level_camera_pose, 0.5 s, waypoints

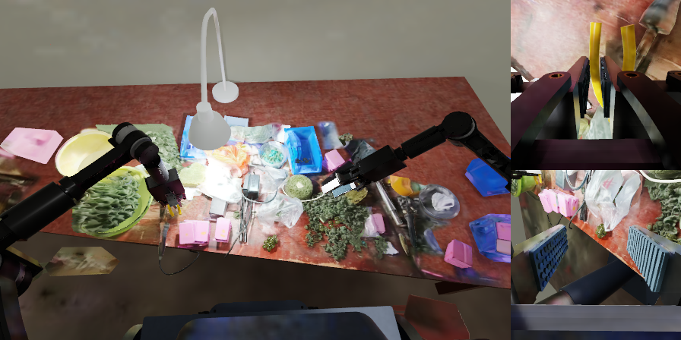R 229 721 366, -69 71 -14, 69 71 15, 54. L -279 878 395, -5 100 6, -91 -2 -41, 10. Camera 946, 0 85 52, 100 0 0
R557680341431571486569571515054 L430719349495600506409498459010

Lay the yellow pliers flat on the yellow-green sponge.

R557680341431571486569571515056 L430715350496600507406498466000
